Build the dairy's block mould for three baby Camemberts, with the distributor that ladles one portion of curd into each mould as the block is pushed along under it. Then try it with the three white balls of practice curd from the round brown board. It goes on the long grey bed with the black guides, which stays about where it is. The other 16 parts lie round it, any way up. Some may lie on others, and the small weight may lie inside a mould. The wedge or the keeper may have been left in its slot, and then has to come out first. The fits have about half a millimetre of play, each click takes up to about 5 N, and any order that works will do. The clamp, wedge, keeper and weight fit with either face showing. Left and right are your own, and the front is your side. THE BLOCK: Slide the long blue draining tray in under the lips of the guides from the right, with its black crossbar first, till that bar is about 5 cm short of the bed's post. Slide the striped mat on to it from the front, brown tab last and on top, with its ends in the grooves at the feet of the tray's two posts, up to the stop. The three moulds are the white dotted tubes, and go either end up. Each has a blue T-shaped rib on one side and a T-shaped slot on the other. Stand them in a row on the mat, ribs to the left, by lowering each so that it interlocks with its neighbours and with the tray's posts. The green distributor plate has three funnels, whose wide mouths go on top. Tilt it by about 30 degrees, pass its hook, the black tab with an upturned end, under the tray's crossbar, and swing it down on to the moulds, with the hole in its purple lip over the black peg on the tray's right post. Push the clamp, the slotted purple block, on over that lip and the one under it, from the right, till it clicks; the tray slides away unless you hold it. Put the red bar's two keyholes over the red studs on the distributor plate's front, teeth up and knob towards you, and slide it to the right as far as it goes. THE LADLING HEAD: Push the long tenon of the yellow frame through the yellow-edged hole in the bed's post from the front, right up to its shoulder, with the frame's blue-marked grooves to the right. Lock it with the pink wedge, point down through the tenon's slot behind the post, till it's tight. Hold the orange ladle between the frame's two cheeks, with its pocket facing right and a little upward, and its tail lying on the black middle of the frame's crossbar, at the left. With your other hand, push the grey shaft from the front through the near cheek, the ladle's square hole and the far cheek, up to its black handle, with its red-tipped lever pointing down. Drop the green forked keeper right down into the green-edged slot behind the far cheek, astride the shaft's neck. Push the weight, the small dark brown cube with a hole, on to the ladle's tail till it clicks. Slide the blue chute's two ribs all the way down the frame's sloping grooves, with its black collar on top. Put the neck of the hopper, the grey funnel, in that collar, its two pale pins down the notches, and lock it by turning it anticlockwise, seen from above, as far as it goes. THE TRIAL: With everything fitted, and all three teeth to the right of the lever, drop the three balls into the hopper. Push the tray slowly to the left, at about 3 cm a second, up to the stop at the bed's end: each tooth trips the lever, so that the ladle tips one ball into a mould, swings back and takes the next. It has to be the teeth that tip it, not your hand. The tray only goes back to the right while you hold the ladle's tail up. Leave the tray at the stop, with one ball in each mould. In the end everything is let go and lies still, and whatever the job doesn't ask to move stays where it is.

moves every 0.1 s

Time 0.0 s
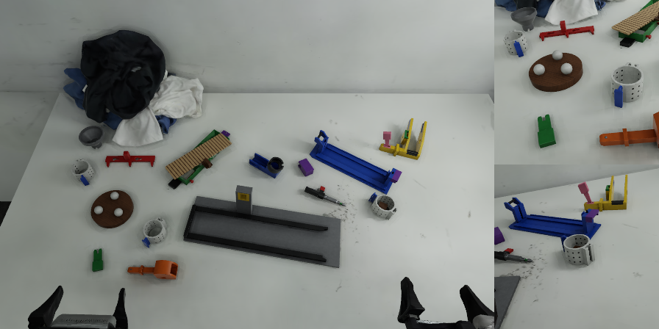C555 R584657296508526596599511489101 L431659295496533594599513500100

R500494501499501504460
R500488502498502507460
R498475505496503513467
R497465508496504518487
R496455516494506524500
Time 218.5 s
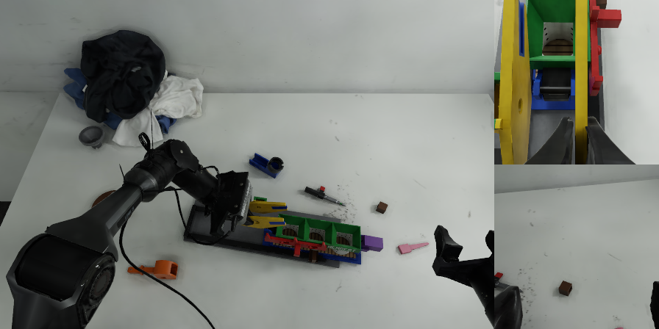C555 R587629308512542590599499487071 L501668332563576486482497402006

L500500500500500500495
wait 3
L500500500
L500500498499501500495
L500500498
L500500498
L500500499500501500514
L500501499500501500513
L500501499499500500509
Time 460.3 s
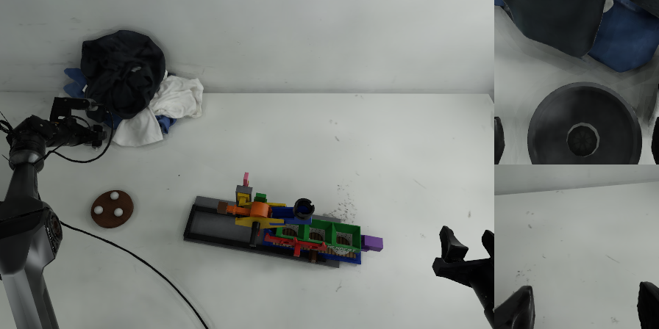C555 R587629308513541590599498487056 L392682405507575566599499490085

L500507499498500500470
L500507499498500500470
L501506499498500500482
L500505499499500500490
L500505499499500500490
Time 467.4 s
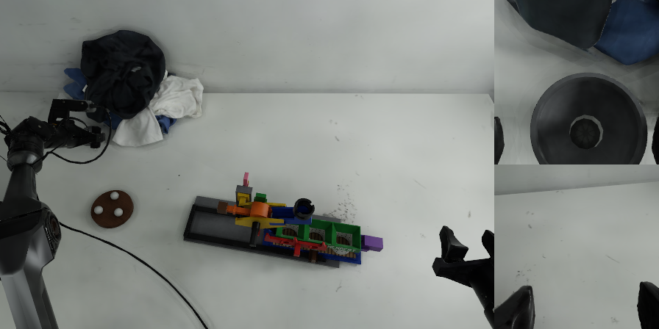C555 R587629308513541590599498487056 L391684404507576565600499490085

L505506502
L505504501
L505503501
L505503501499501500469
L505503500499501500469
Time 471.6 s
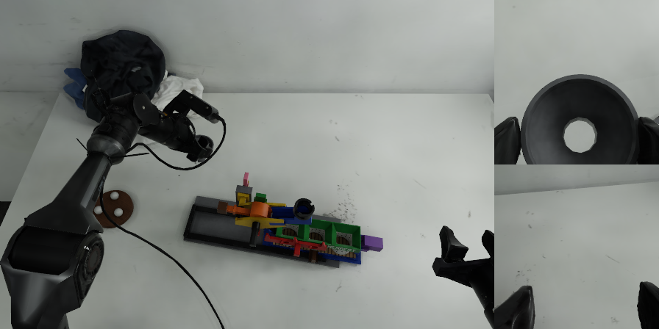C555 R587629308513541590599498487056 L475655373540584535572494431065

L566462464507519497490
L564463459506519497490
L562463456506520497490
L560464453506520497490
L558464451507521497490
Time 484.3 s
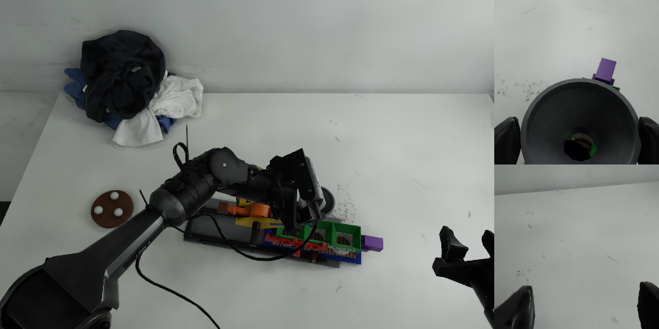C555 R588629308513541590599498487056 L532641330578561513516500401065

L495497503501500502490
L494497503
L494497503
L495497502500500502490
L495497502
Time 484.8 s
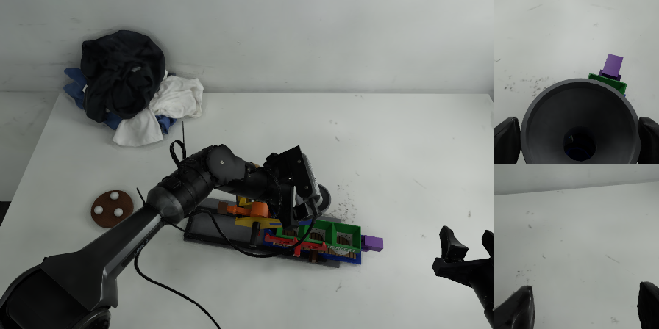C555 R588629308513541590599498487056 L530641331577562514517501401065

L496497501
L495497501500500502490
L495496501
L496496501
L497497500
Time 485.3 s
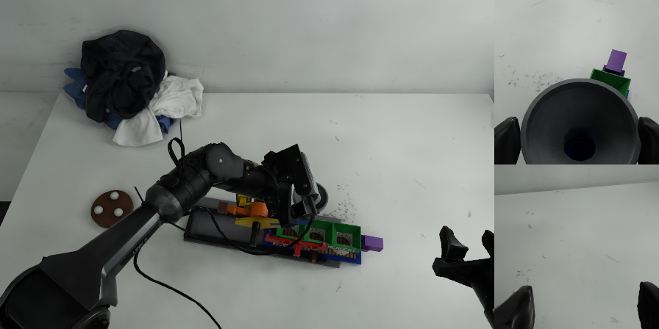C555 R588629308513541590599498487056 L529641332576563515517502401065

L498497499
L499496499
L500494499
L500494499
L501494499
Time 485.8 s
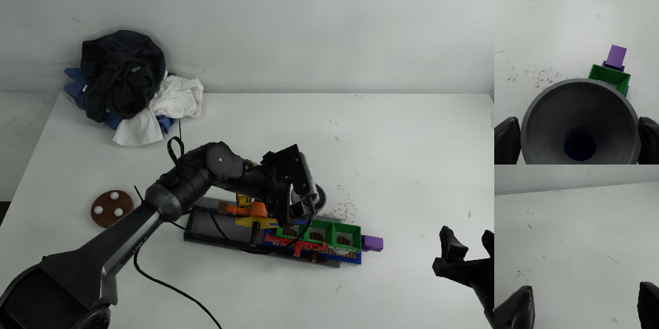C555 R588629308513541590599498487056 L528642332576564514517501401065

L501495499
L501496499
L501497499
L500497499
L500498499
L500498499
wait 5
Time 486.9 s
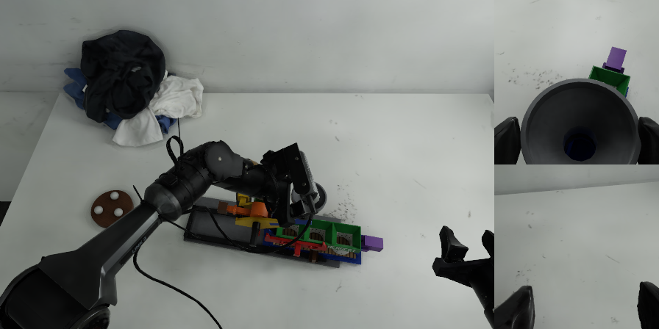C555 R588629308513541590599498487056 L528641332576564514517502401065

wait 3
L500501501
L500501502
L500500502501500499490
L500499502
L500502502
L500504502
L500505502
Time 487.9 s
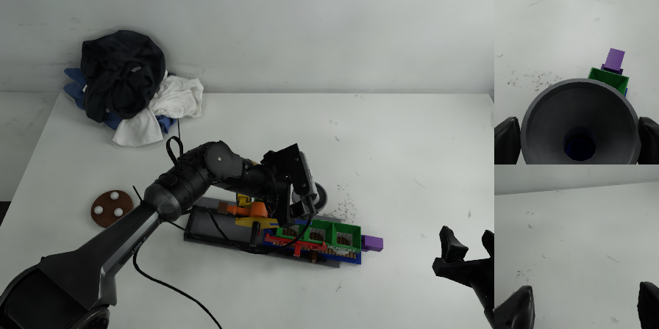C555 R588629308513541590599498487056 L528641332576563513516502401065

L499505503
L499505504
L499505504
L500507503
L500508503
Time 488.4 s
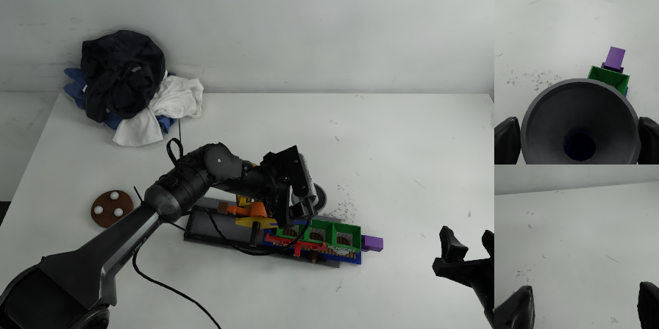C555 R588629308513541590599498487056 L528642332576563514516502401065

L500508503
L500508503
L500507503
L500507503
L500508503
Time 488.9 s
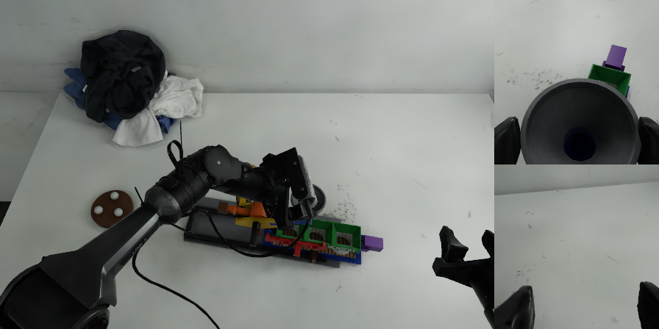C555 R588629308513541590599498487056 L528643332577563514516503401065

L500508503
L500508503
L500507503
L500506503
L500506503
L500506503
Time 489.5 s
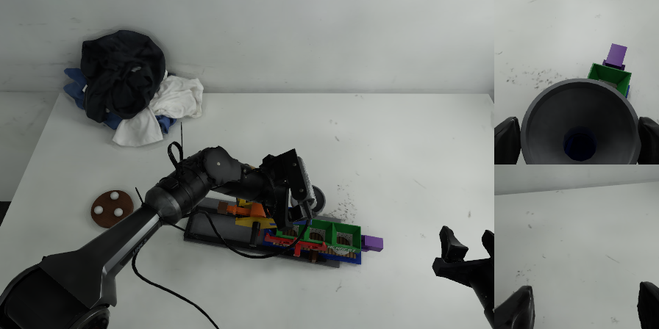C555 R588629308513541590599498487056 L528644332577563514516503401065

L500505503
L500504503
L500503502
L500503502
L501502501
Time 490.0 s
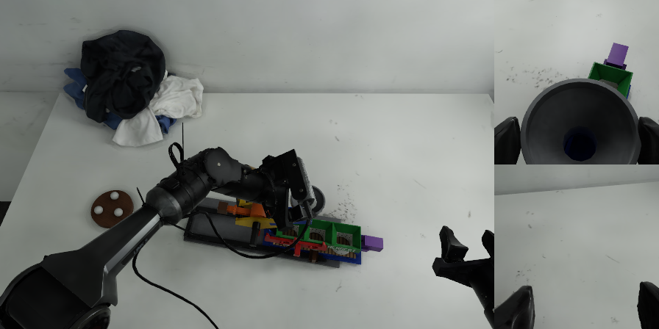C555 R588629308513541590599498487056 L528644332577563514517502401065

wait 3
L500500499500498500508
L501499498499497500500
L500499499500492500500
L499500499500488500500
L499499499501486500500
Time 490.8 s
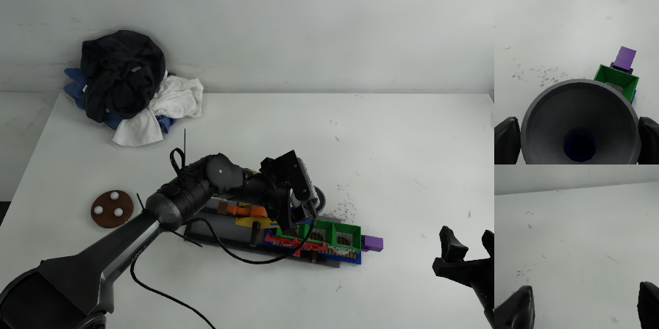C555 R588629308513541590599498487056 L529644332576562521525502403066

L499499500501486500500
L499499499501486500500
L499499500500486500500
L499498500500486500500
L498498499501486500500
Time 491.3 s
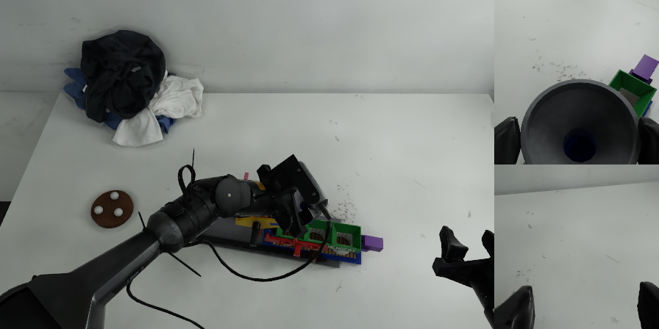C555 R588629308513541590599498487056 L529644332571562534542502409066

L499498499501486500500
L499498499501486500500
L499499499501486500500
L499499499501486500500
L499499499501486499500
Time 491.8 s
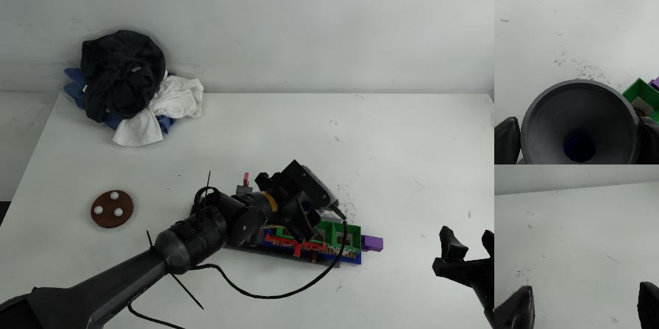C555 R588629308513541590599498487056 L529644333561562549561503421066

L499499499501487499500
L498500499500486500500
L497502499500486501500
L497502499500486501500
L497502499500485501500
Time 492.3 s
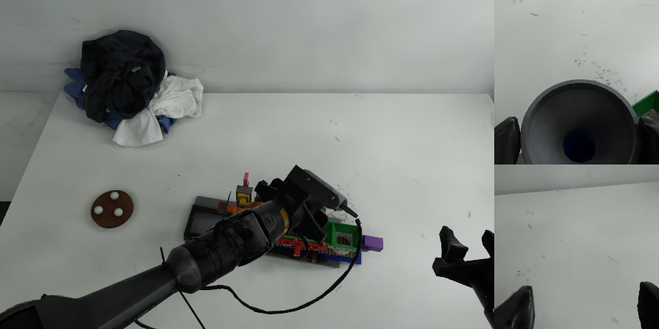C555 R588629308513541590599498487056 L529644333551561561574504433066

L497501500500485501500
L496501500500484502500
L496501500500484502500
L496501500500484502500
L496501500500484501500
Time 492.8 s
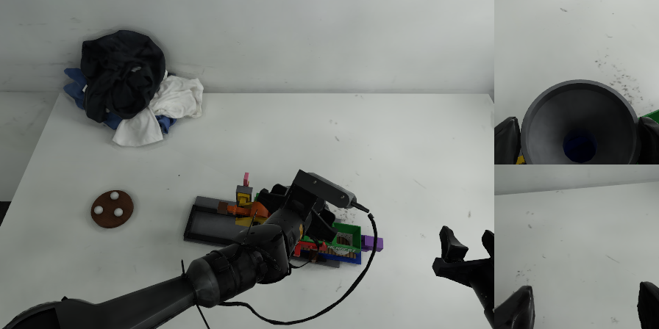C555 R588629308513541590599498487056 L529644333539561570586504449066

L496501500500484501500
L495501500500483501500
L495501500500483501500
L500500500500500500500
L500500500500500500500
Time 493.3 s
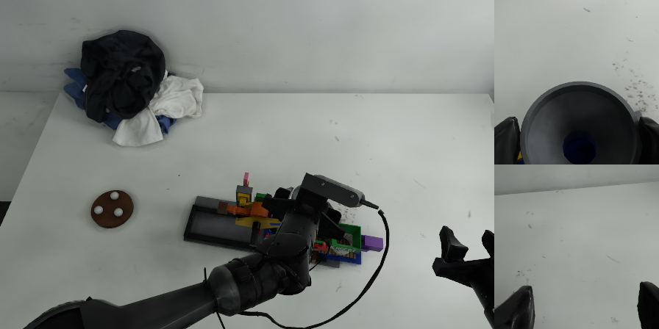C555 R588629308513541590599498487056 L529644333529560574591507458066

hold
hold
hold
L498499500500498500490
L497497500
L498498500
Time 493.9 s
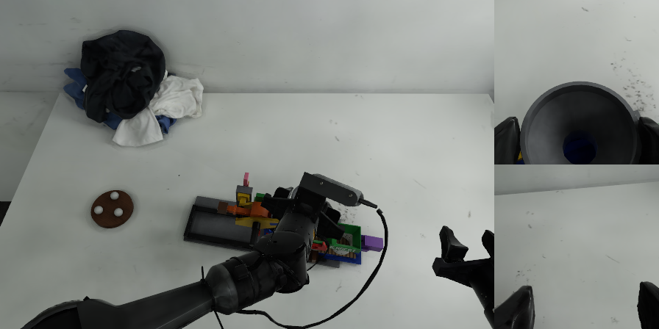C555 R588629308513541590599498487056 L529644333530560574591506458065

L498498500
L498498500501499501514
L498498500501499501513
L498498500501499501509
L498496501
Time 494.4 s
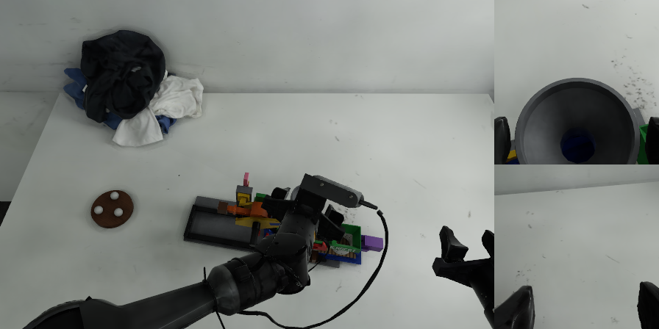C555 R588629308513541590599498487056 L529645333529561574591507459077

L498495501
L499495501
L499495501
L500496501
L500496500
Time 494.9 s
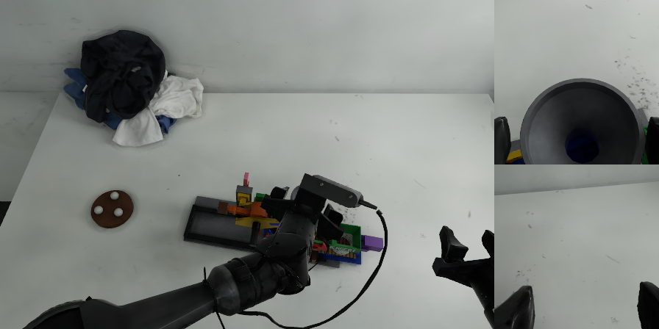C555 R588629308513541590599498487056 L528645333528561575591508459077

L500497500
L500497500
L500497500
L500498500
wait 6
R495499505497497499477 L497496494
R489497511495493498477 L494492488500499501500
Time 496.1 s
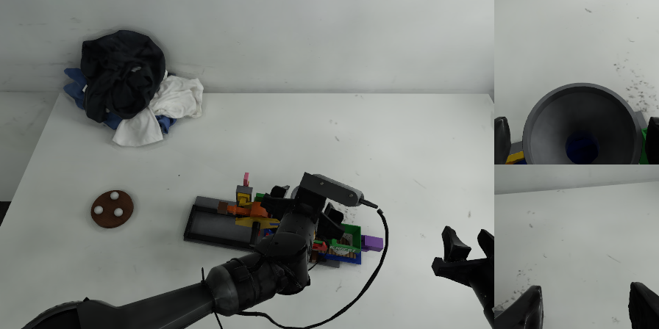C555 R587629309512542590599498488041 L528643333529560575591507459077

R479491520492488497488 L488487481
R472486527490484495500 L482485478499498502500
R458482534488478494500 L463487492497496501500
R448482539487473492500 L447490507496494501500
R439486538488470491500 L434494515496493501500
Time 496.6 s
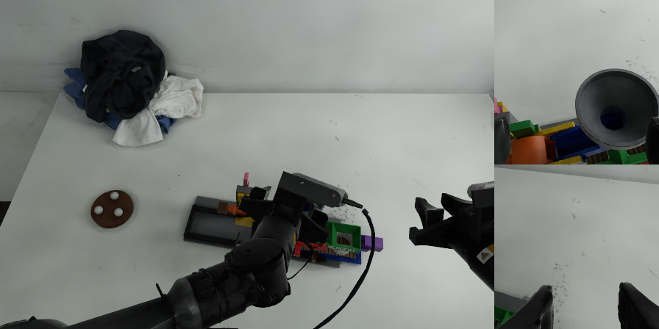C555 R573623322492554584598490516034 L516635329525561576593507464077

R434490535488468491500 L427495518496493501500
R430498529488468491500 L426495513497493500500
R428504524488467491500 L427494509497494499500
R427514517488467492500 L427495502499493498506
R427520513488467492500 L427496498500493498506
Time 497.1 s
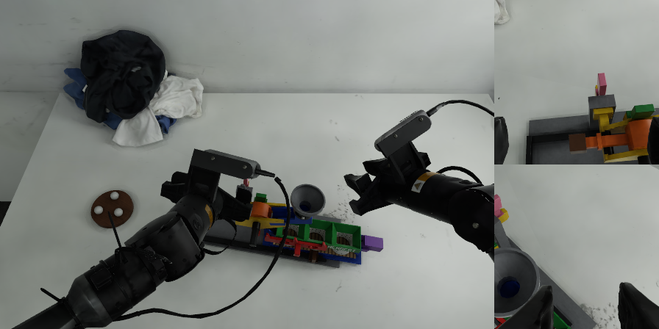C555 R544625334466570563580486558034 L484631333516563576597506475081

R426528508488468493500 L428497491501493497500
R426532504487468493500 L428497487502492497500
R428536501488470493500 L430499481504492497500
R429538499488470494500 L431500477505491497500
R430540499490472495500 L434502471507490498500
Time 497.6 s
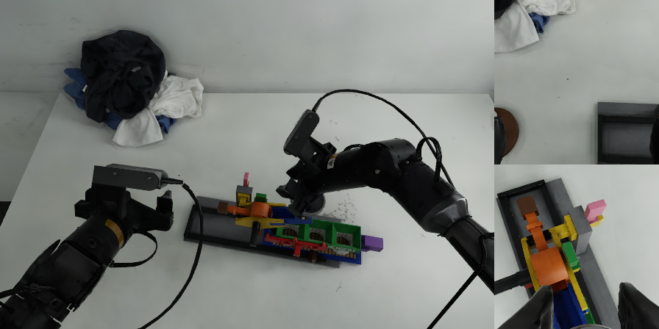C555 R518638337454581536551491585034 L456628327508559580599503487083

R431540500491473496500 L436503466509488498500
R439535501493477498500 L443505464511487499500
R446530501495480499500 L448506464512487501500
R459522501497485500500 L461507471511489502500
R468516500498489501500 L471506477509491502500
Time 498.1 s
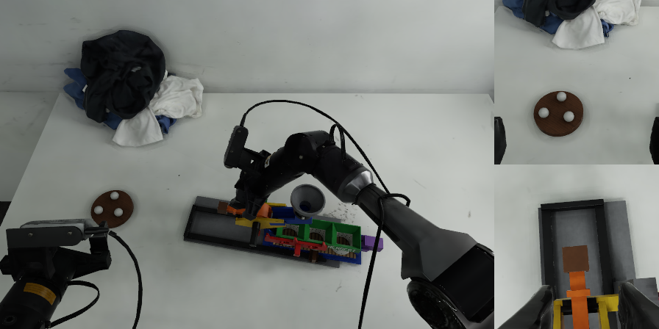C555 R493655340450586513523498597034 L430629311491546588600504508083

R478511500499493501500 L482504484507493501500
R484508500500496501500 L486504489506495501500
R490504499 L492503495504497500500
R494501498 L497502499
R496497500
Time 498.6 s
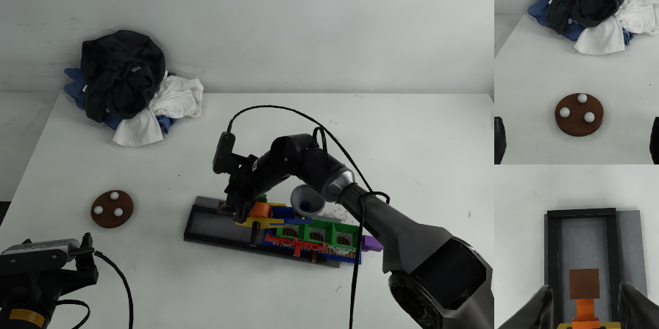C555 R489658340450586510519499598034 L425630307485541590599505514083

R496496501 L501501502
R496496500 L501501503
R496496500 L500501503
R497497500 L500501502
R498498500
